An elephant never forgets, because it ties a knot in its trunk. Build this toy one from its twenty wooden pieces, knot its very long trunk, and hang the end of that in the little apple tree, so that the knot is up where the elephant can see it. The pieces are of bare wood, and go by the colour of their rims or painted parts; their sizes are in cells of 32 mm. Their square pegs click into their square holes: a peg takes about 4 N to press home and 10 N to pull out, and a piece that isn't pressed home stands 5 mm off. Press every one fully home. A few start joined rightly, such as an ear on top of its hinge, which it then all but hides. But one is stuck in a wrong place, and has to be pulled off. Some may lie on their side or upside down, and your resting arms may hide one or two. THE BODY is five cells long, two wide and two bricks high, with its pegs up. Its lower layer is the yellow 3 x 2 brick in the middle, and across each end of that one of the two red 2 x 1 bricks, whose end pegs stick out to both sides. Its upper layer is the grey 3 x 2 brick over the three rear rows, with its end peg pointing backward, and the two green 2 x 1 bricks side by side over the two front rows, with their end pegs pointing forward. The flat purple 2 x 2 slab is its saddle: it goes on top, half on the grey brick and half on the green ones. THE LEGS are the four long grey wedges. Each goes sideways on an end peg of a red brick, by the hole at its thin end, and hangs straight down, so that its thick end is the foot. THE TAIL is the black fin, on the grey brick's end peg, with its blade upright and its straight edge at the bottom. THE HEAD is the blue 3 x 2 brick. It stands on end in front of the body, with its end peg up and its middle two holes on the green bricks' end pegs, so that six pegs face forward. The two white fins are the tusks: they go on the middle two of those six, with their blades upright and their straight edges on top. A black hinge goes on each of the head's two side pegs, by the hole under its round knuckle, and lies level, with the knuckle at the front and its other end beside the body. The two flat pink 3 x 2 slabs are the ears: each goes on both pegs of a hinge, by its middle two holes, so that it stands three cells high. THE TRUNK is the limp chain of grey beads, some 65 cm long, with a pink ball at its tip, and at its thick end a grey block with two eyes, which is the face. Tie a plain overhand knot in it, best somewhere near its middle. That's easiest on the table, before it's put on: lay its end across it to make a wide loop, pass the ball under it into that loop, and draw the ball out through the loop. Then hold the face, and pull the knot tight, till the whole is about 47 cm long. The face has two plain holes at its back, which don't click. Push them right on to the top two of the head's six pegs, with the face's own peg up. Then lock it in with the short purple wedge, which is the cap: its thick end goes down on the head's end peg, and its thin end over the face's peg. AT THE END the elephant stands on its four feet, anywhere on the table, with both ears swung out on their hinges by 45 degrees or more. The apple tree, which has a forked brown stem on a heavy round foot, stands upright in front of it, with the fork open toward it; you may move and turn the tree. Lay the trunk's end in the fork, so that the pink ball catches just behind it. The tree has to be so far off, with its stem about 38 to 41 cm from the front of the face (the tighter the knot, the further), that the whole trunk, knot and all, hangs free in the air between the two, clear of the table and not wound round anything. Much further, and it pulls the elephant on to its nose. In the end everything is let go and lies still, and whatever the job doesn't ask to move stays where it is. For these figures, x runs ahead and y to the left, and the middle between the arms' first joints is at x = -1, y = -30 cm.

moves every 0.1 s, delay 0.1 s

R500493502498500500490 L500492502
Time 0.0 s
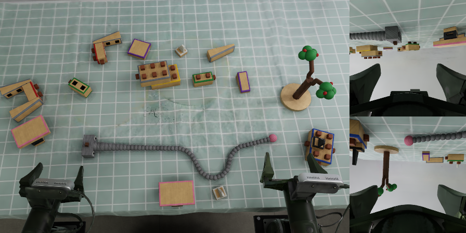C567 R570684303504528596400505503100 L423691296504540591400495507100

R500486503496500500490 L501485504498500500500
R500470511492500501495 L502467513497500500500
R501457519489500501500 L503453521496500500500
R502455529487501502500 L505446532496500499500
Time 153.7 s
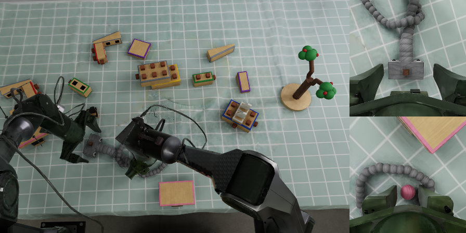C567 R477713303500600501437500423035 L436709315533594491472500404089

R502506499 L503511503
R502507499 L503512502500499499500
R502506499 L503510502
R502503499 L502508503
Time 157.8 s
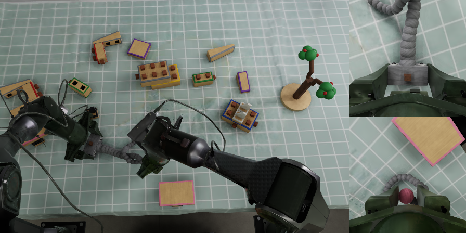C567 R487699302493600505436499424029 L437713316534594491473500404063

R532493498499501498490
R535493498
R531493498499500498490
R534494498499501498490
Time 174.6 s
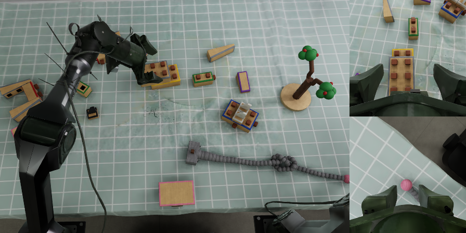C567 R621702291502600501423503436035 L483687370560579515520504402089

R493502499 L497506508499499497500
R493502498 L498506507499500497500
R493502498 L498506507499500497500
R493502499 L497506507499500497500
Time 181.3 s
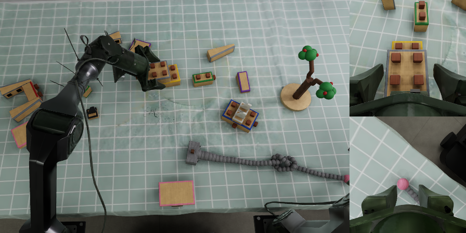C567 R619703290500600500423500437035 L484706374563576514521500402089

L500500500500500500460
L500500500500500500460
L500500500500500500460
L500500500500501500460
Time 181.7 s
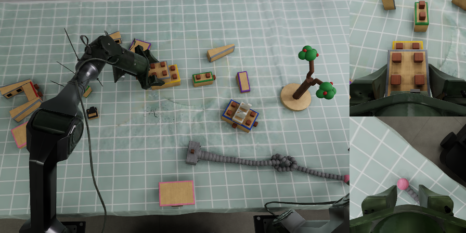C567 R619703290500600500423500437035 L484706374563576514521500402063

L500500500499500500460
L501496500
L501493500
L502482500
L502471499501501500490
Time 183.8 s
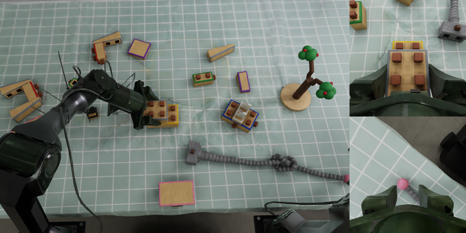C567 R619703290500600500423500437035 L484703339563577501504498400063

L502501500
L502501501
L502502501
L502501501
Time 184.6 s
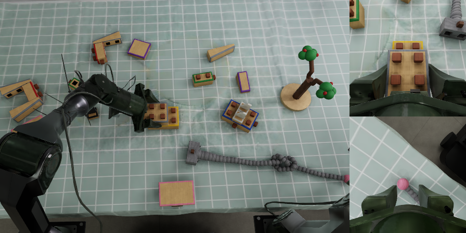C567 R619703290500600500423500437035 L484706339564577503504500400063

hold
hold
R504500501500500497500 L500501500500500500515
R508499502500500494500 L500501500500500500515
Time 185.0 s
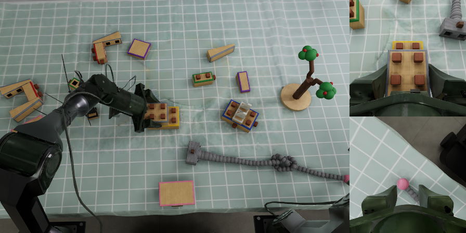C567 R619703290500600500423500437035 L485706339564577503503501400064

R517497506501501488500 L500500500500500500512
R526495508502501482500
R531492512504501478500 L498494499
R533490515505500477500 L496489499
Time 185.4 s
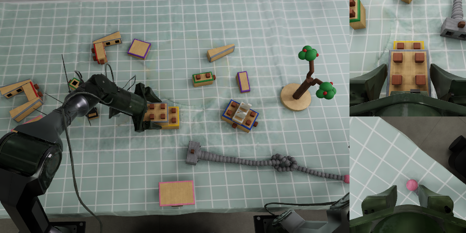C567 R624701293512599502422511438035 L485706339564577503504501400076

R531486520507499477500 L491477499
R530483523509498477500 L488466499
R526480527511497478500 L484459500500502501500
R523478529512496479500 L480458502501502502500
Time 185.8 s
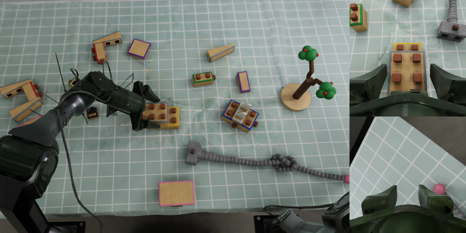C567 R633697300536593511428535440035 L483700339564577503503501400076

R518475533514494480500 L476466506504505507500
R514474535515493481500 L473475510506507510500
R508472538516492483500 L470483515508509514500
R503471539517491485500 L467489518509509517500
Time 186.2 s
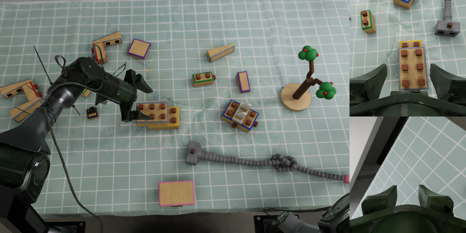C567 R639688312554579529443560444035 L476690342558581503495507400076

R501479528512493489500 L474493513507506513500
R497480528513492491500 L472500513506505513481
R493478531514490491500 L468504516506505515481
R493481527512491493500 L472503514505505513490
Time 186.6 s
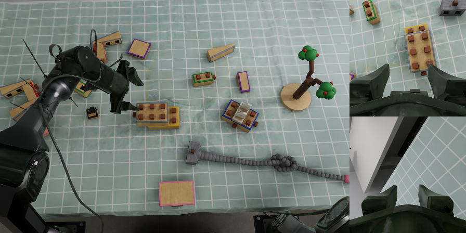C567 R638681322559567545454574450035 L469689347546589507486515402059

R489479528512490493500 L469503516506506514500
R485478530513488494500 L466504518507507515500
R485481527512489495500 L469504515506506513500
R481480527513488496500 L466503516506506514500
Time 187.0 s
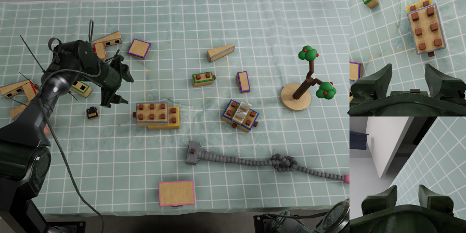C567 R634674330557557559464582456035 L460690352534594511477519405058

R477479528513487496500 L464502518507506515500
R479481525512488497500 L467501517506505514500
R475481525512487498500 L465501517506505515500
R471481525512486499500 L463502517505506516500
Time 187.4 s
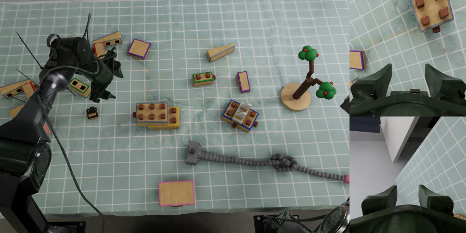C567 R628669338551547572471588463035 L452691356521597515468521408058

R472483522510487500500 L466501515504505514500
R469483521510485500500 L464504512503505515500
R464484521511484501500 L463506510502505517500
R466486518510485501500 L467506509501505516500
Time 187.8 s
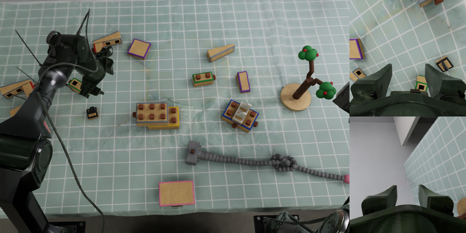C567 R619663345540538583476592469035 L443693360508598517458519411058

R463486516509485502500 L466506508500505516500
R460486515509484503500 L465506507500505516500
R463488513508485503500 L468504506500504515500
R460490511507483503500 L473502505500502512500
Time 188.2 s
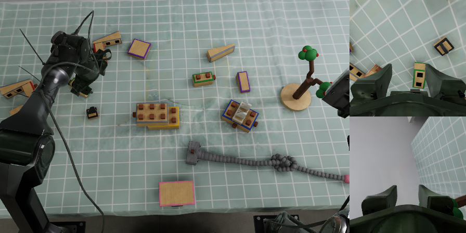C567 R609659349528532591477594474035 L435696362496599517451512414058

R457490510507482504500 L478501504500501510500
R460492508506484504500 L482500504500501508500
R457492505505483505500 L486498503500500505500
R455493503504482505500 L489497502500500503500
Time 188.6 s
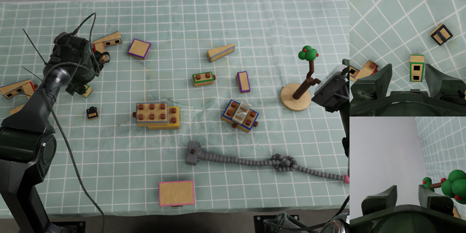C567 R596656352510526596477595477035 L431698362487598516447507415058

R459494502504484505500 L491496502
R457496499503483506500 L492496502
R454496497502482506500 L492496501
R458497496501484506500 L492496502
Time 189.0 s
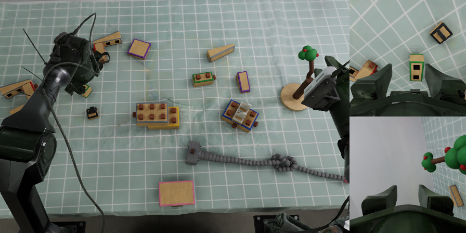C567 R585654352494523597476594477035 L430698362487598516447507416058

R456498494501483506500 L492496502
R455499491500482506500 L492496501
R460500491500483506500 L492496501
R458501488499483506500 L492496501
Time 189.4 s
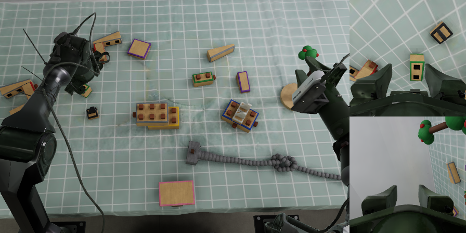C567 R571652350474520594475593473035 L430698363487598516447507416058

R456502485498482507500 L492496501
R461502485497484506500 L492496501
R461503482496483506500 L492496501
R459504480495482506500 L493497501
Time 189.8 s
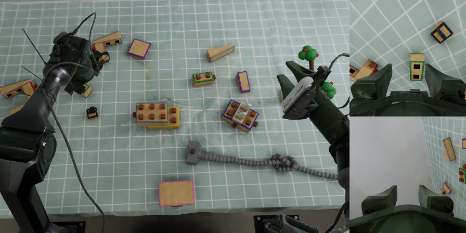C567 R561652346459520589474591468035 L430698363487598516447507416058

R464504481496484506500 L494497501
R463505479495483506500 L494497501
R461506477494483506500 L494497501
R464506478494484506500 L494497501
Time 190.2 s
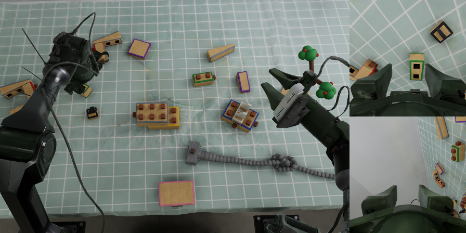C567 R548653340442522579476588458035 L430698363487598517447507415058

R462507478495484506500 L495497501
R460507478495484506500 L497498500
R458508478495484505500
R458508477494484505500
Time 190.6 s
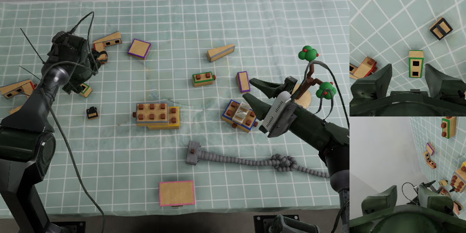C567 R536654333429522567479584450035 L429697363486598517447507415058

R458508475494485505500
R459508474494485506500
R472506481495489504500
R476504482496490504500
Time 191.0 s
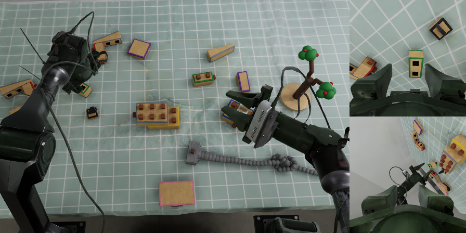C567 R524657326419523554485581443035 L429697363486598517447507415058

R478503482496491504500
R477504481495491504500
R480504483495492504500
R484503486496493504500
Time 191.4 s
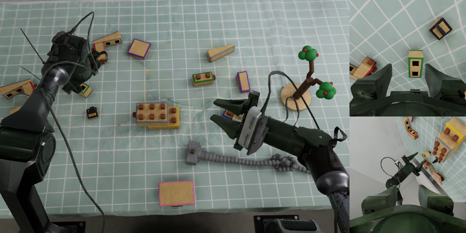C567 R518657322415523547488579440035 L428697363486598517447507415058

R487502488497494504500
R489502490497495503500
R490503490497496503500
R491504491497496502500
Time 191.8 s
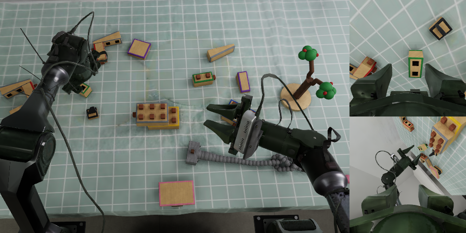C567 R515658319412522542490578438035 L428697363486598517447507415058

R492504491497496502500
R492503492497496502500
R494503493497497502500
R496503495497498502500
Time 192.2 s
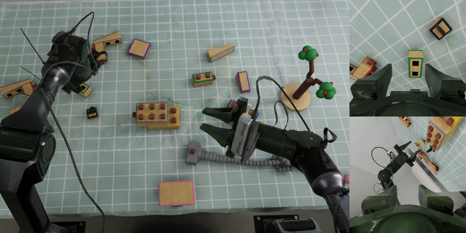C567 R512658316411522539491577437035 L428697363486598517447507415058

R498503496497499502500
R498503497497499502500
R499502497497499502500
R499502497498499502500
R499502497498499502500
R498502497498499502500
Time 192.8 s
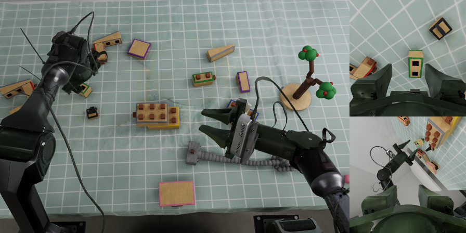C567 R512658316410522538491576436035 L428697363486598517447507415058

R498502497
R499502497
R499502497
R499502497
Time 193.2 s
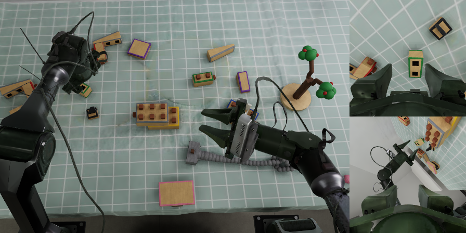C567 R512658316410521539491576436035 L428697363486598517447507415058

R498502497
R498502497
R499502497
R499502497
R499502497
R499502497
R499502497
R499502497
R498502497
R498502497
R499502498
R499501498
R499501498
R499502498
R499502498 L499505500
R499501498 L498510499499500501500
R499501498 L497518497497499501500
R499502498 L496523495496499501500
R498502498 L496526496497499501500
R498501498 L497524498
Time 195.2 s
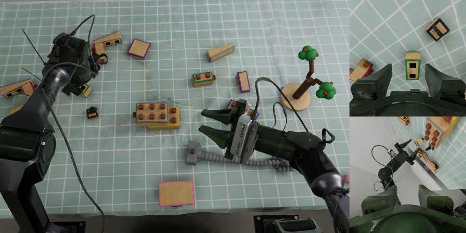C567 R512658316410521538491576436035 L427701361484598514447503415058

R499502498 L497522499498499500500
R499502499 L498519499
R499501499 L498518498498499500500
R499501498 L498518498
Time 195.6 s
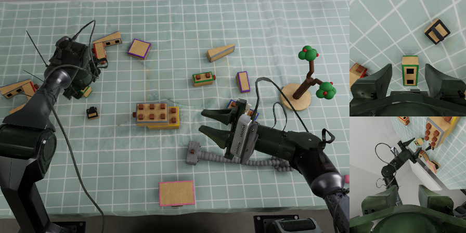C567 R512658316410521538490576436035 L427704361484598513448502415058

R499502498 L499517499
R499502499 L499517499498499500500
R499502499 L499516499
R499501498 L499514499
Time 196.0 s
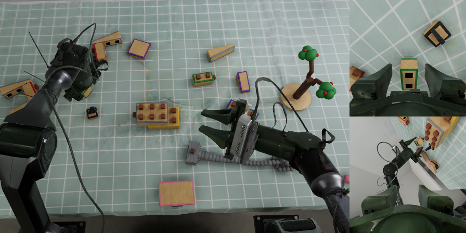C567 R512658316410521538490576436035 L426707360484598512448502415058

R499501498 L499511499
R499502499 L499510499
R499501499 L499510499
R499501498 L500509499
R499501499 L500509500
R499501499 L500509500
R499502498 L500509500
R499501498 L500509500
R499501499 L500509500
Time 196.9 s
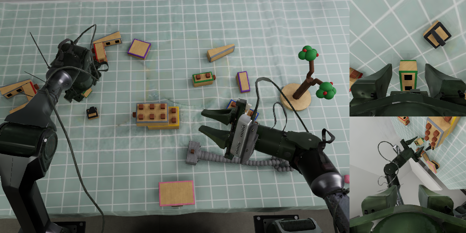C567 R512658316410521538490576436035 L426708360484598511448501415058

R499501499 L500507499
R499501499 L500505499
R499501499 L499502500
R499501499 L500501500
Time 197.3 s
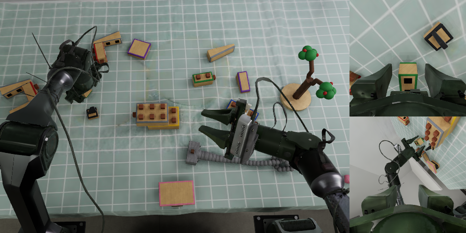C567 R512658316410521538490576436035 L426709360484598510448501414058

R499502499
R500502499
hold
hold
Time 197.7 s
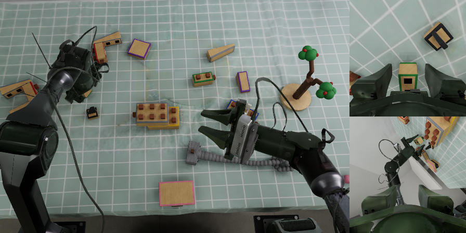C567 R512658315410521538490576435035 L426709360484598510448501414058

hold
hold
hold
hold
hold
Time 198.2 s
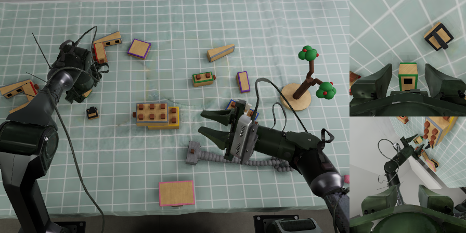C567 R511659315410521537491575435035 L426710360484598510448501414058

R494500495500497500520 L500500500499500500460
R488500489500494500520 L500500500499500500460
R479500480500490500509 L500500500500500500460
R472500473500486500500 L500499500500500500470
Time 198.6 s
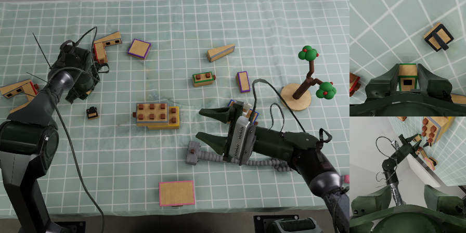C567 R509659312408521532494575434055 L426710360484598510448500414031

R474501475500488500500 L500499500500500500470
R474501480500490500500 L500498500500500500470
R473502485500492500500
R478503493500496499500 L500495499
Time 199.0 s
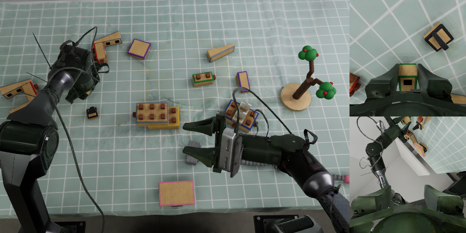C567 R499660303404521518503574433055 L426710360484598510448500414031

R485501501 L500492498
R492499505 L500481494
R497497506 L500469491501501500490
R499496506 L497463494504504502490
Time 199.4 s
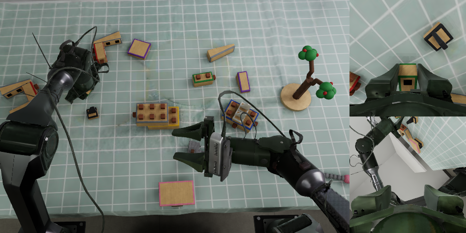C567 R496661302404522516505573432055 L426708360484598510449501414031

R499496505 L494463499507507504490
R499496505 L491471507510512506490
R499497504 L489478514513516508490
R499496504 L490481520515519509490
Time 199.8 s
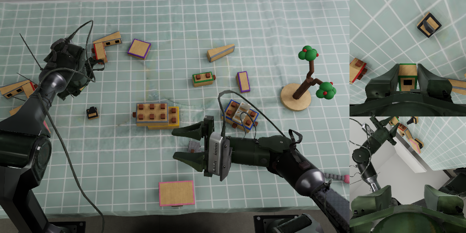C567 R496661302404522516505573432055 L423699360480596520441504420031

R499496505 L491480523516520509490
R499496505 L493478523516520509490
R500496505 L494476522516520510490
R500496504 L497475520515520510490
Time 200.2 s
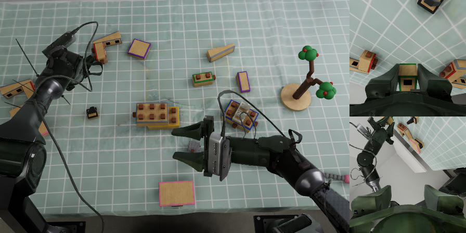C567 R496661302404522516505573432055 L421696366477590537426508433031

R500497504 L499474519515520510490
R499497504 L501474517515520510490
R499497504 L503473516515520510490
R500496504 L505472515515521510490
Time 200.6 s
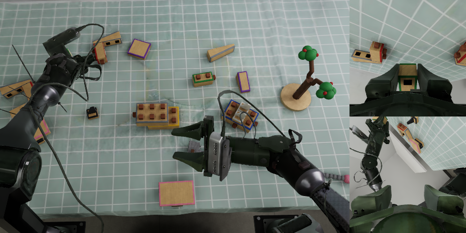C567 R496661302404522516505573432055 L420691371478581554413508452031

R500497504 L507472514514521510490
R500497504 L510472511514521510490
R499497504 L512472509514521510490
R499497504 L514472507514521510490
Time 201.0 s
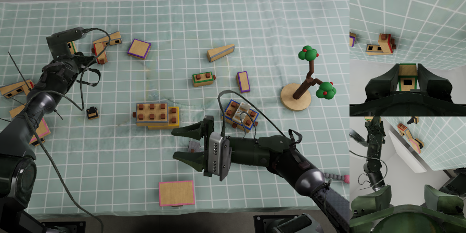C567 R496661302404521516505573432055 L422686374483571568404503473031

R500497504 L515472506514521510490
R500497504 L517472504513521510490
R500497504 L519472502513521510490
R499497504 L521473499513521510490
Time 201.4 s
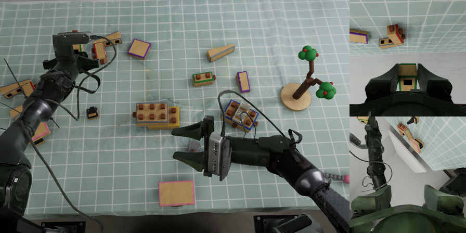C567 R496661302404521516505573432055 L427680376495560580400492499031

R500497504 L523474497514522510490
R500497504 L524475494514522510490
R500497503 L525475492514522509490
R499497503 L526476490513521509490
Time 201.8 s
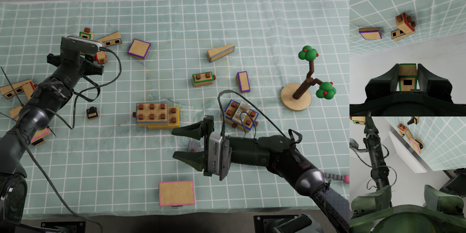C567 R496661302404522517505573432055 L434676375507552585403483519031

R499497503 L527477488513521509490
R500497503 L528478485513521508490
R500497503 L529479482513522508490
R500497503 L529480479513523508490
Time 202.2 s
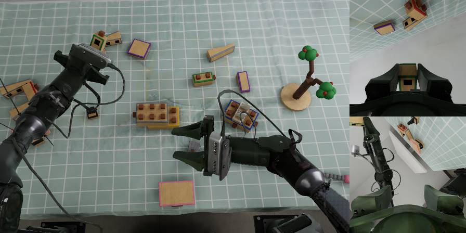C567 R496661302404522517505573432055 L442672371523544587413470539031

R499497503 L529481477513522507490
R499497503 L529482474513522507490
R500497503 L529483472513522506490
R500497503 L529484469513523506490
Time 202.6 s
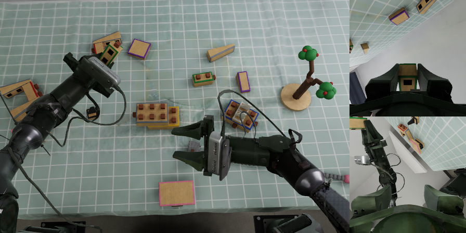C567 R496661302404522517505573432055 L452670363541538583428458555031

R500497503 L529485467513523505490
R499497503 L528486464512523505490
R499497502 L527487462512522504490
R500498502 L518489474509515502490
